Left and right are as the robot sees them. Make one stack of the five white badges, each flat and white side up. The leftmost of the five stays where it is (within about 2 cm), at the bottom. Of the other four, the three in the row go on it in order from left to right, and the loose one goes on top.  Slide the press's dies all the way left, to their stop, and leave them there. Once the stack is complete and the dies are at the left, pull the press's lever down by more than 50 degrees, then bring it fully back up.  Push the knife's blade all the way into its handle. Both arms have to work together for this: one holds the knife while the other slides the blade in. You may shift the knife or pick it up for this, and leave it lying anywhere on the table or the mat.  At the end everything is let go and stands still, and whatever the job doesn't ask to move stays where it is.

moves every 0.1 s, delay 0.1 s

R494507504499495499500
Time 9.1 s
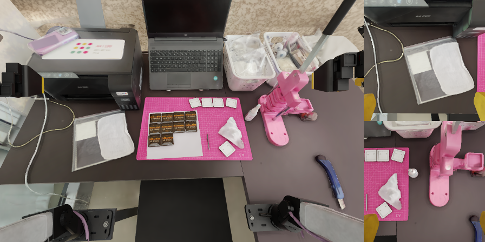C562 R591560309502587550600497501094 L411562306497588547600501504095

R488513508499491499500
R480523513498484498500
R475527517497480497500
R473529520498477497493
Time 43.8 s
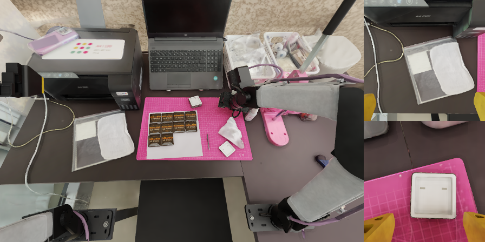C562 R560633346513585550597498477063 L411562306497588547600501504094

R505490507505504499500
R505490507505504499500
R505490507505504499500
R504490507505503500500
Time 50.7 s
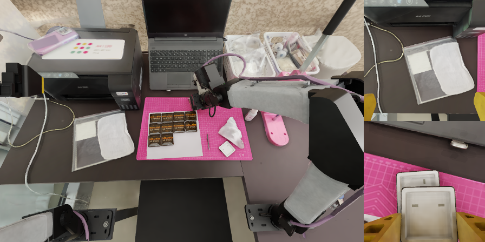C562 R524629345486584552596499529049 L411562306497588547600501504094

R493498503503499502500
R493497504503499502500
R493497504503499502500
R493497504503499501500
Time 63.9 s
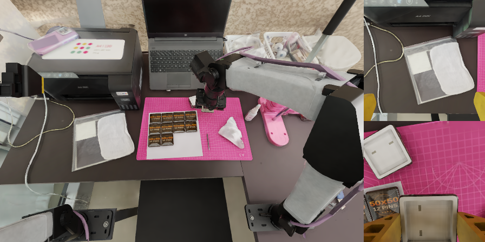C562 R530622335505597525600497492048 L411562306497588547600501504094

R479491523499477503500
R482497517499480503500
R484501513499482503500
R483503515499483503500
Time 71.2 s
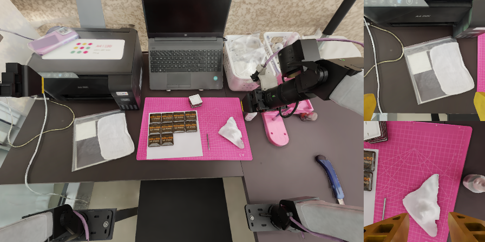C562 R564602321478591535597516520035 L411562306497588547600501504094

R531484478506498508500
R530486479505498508493
R530486480506498508495
R530487483506497509493
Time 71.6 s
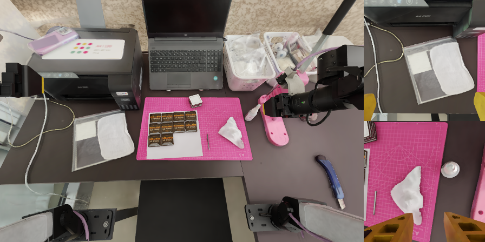C562 R577600316474588539597521516027 L411562306497588547600501504094

R530489484506497509495
R529490487507497509493
R528490490507496509500
R529491494507496509494
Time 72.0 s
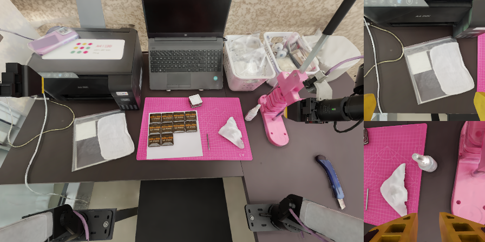C562 R591599312471585544596527512019 L411562306497588547600501504094

R530491498507496509500
R531488501508497509494
R531486502509497508495
R531487502509498508495
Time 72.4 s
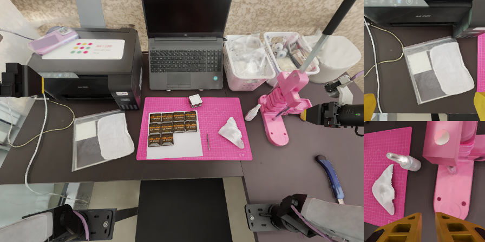C562 R605600311465581547594534510011 L411562306497588547600501504094

R531487503509498509500
R531489507509498509500
R531490510509499509500
R530492513508499509494
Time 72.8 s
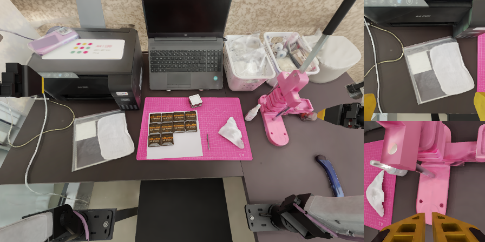C562 R619600312461577551591539510006 L411562306497588547600501504094

R529492515508500508494
R528494519507500508500
R526495521506500507500
R525496524506500507500
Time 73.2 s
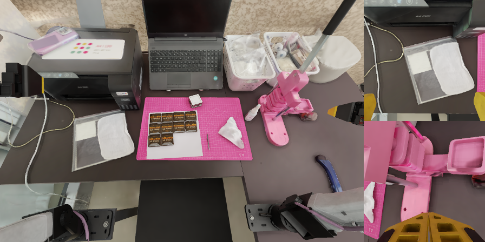C562 R631603317458572555589544511000 L411562306497588547600501504094

R524497526505501507500
R523499527505501507500
R522499528505502508500
R521500529504502508500
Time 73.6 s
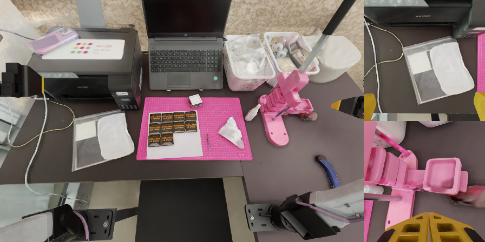C562 R642606326457570557588545512000 L411562306497588547600501504094

R520501529504503509500
R516506528503503509500
R511512526503503510500
R500518520502502509500
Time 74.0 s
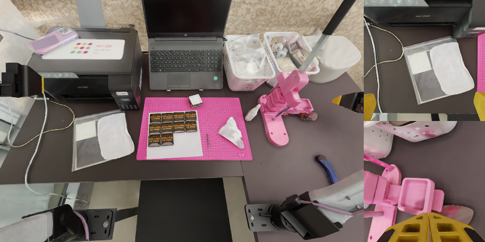C562 R651612335456567560588547512000 L411562306497588547600501504094

R493519516502501507500
R490516513502501505500
R491514512503501504500
R493510510503501504500
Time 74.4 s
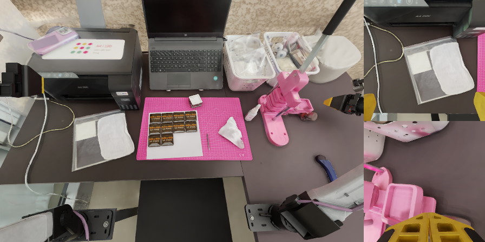C562 R651620339454566560586550511000 L411562306497588547600501504094

R494508508503501504500
R494506506502501504500
R493506505502500505500
R492506505502500505500
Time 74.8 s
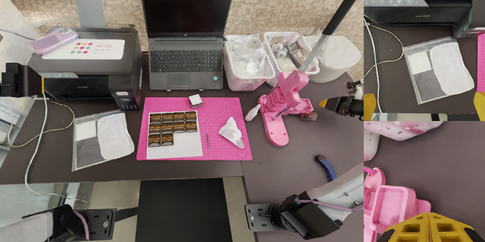C562 R651624340455566561587549511000 L411562306497588547600501504094

R491506505502500505500
R490506504502500505500
R491504505502500505500
R492501504502500505500
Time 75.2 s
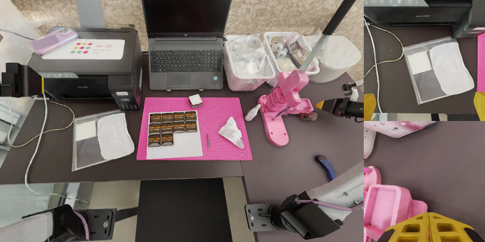C562 R651627340455566561587549511000 L411562306497588547600501504094

R492499504502500505500
R492497503501500505500
R492497503501500505500
R492496503501500505500
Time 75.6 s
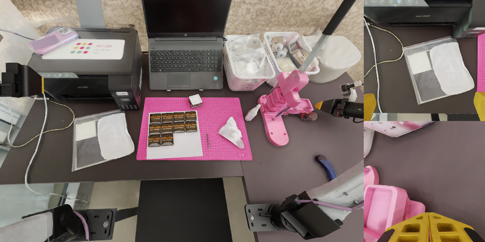C562 R651628341455566561587549511000 L411562306497588547600501504094

R492496503501500505500
R492497502501500505500
R494498501500500504500
R496499499500501503500
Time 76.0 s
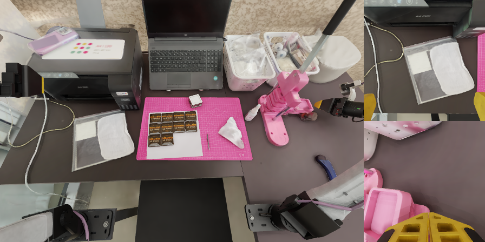C562 R650627342454564562586550512000 L411562306497588547600501504094

R498500499
hold
R501498500
R502498500
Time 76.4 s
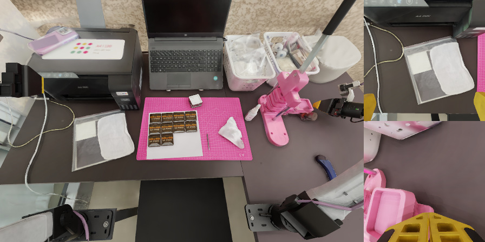C562 R648628341452563562584553511000 L411562306497588547600501504094

R502498500
R502498500
R502498500
R502498500
R501498500
R501498500
R494498500497498499500
R488496501494496499500
R476496501489493500500
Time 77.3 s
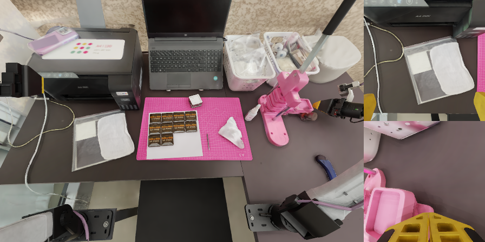C562 R648628341452563561584554511000 L411562306497588547600501504094

R468495502485490499500
R463497501484489500500
R457500498484489503500
R453504495485491508500
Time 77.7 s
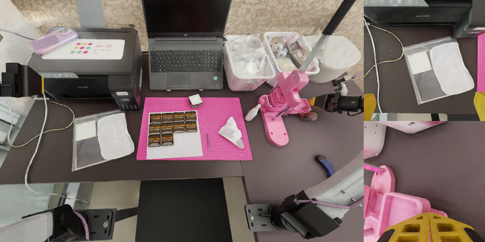C562 R641626343449568552584553512000 L411562306497588547600501504094

R451504494487492511500
R451504494488493514500
R452504493489494516500
R461504493491496515500
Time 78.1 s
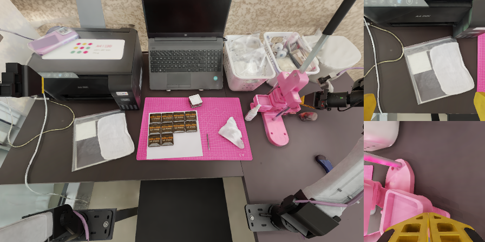C562 R630626344441569542579559514000 L411562306497588547600501504094

R463504493492497516500
R465504493492497515500
R468505493492497514500
R469505494492497513500
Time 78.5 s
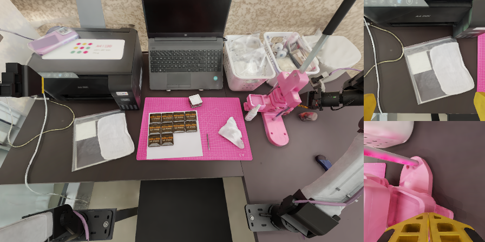C562 R623625344435565538574565515000 L411562306497588547600501504094

R471505494492497513500
R473506493492497512500
R476505493493498510500
R477505494493497509500
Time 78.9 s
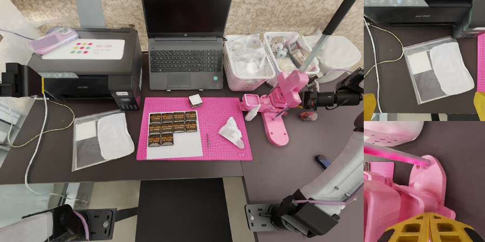C562 R618626344430562536570570515000 L411562306497588547600501504094

R477505494493497509500
R478504495494497508500
R480503495494498508500
R483503495494498507500
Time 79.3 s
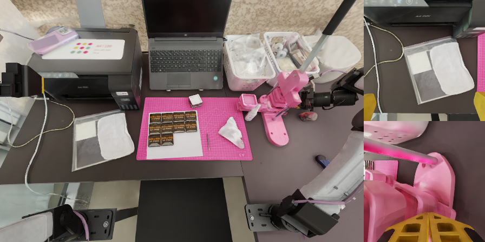C562 R615626344428560534567573515000 L411562306497588547600501504094

R486503495495498507500
R487504495495499506500
R488503495495499506500
R488504495495499505500
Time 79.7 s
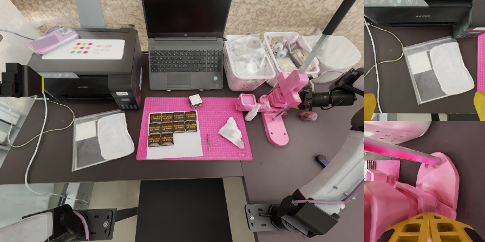C562 R614626344427559533566573515000 L411562306497588547600501504094

R489503495495499505500
R490503495495499504500
R491503495496499504500
R491502496496499504500
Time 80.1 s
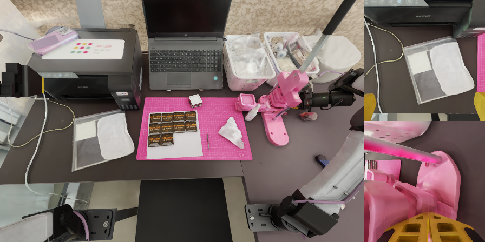C562 R613627344426559533565575514000 L411562306497588547600501504094

R491501496496499503500
R492501496497499503500
R492500497497498503500
R491500497497498503500
R492500497497498502500
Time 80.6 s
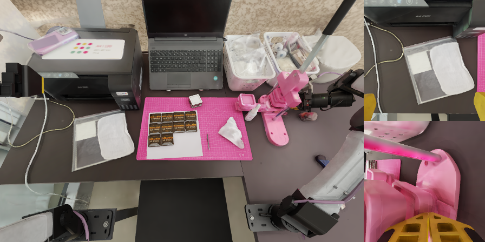C562 R613627343425558532564575513000 L411562306497588547600501504094

R492499498498498502500
R492499498
R492499498
R492499498
R492499498
R492499498
R500496498499499499500
R509494497500500496500
R522489496501502491500
R536485495503504487500
R545473487504505481514
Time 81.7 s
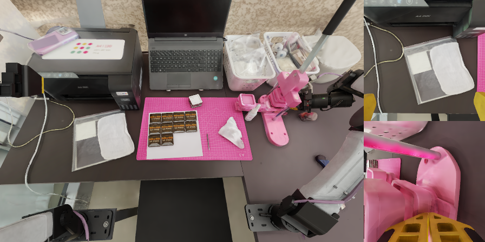C562 R613627342425558531564576511000 L411562306497588547600501504094

R553460482506506475508
R552461471507507472510
R545467463507507471500
R538481459506506471511
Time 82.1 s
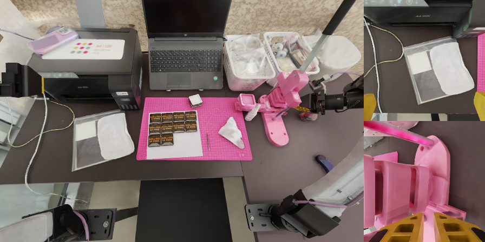C562 R620621335432565533571570507010 L411562306497588547600501504094

R538491462506505470508
R541494464507505468512
R544493465507505467508
R545492465508505466512
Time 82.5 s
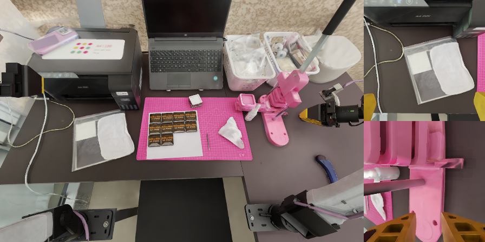C562 R621619319442574534579561501025 L411562306497588547600501504094

R546492465508505466508
R545495463507504467510
R546495463506504468507
R546497463505504468509
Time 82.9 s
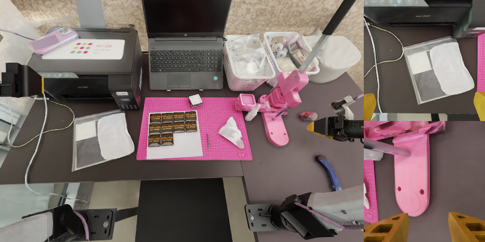C562 R624619306456582537588548498038 L411562306497588547600501504094

R545498462505504469505
R544499461504503469507
R544499460504503469505
R544499459503503469508
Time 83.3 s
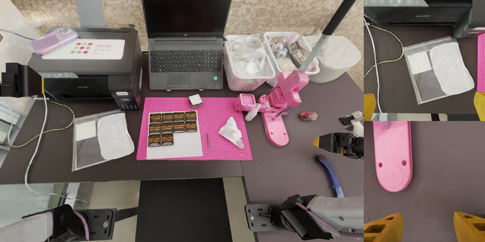C562 R627621292468586539593537494048 L411562306497588547600501504094

R544498460502503469506
R542496471502502472500
R540497475501501474505
R538498478501501475505
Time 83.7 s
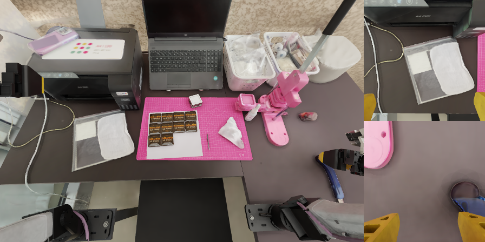C562 R630624281480589541596526492055 L411562306497588547600501504094

R536499477500502476500
R536498478500502477500
R536495482500502477500
R535495484499502478500
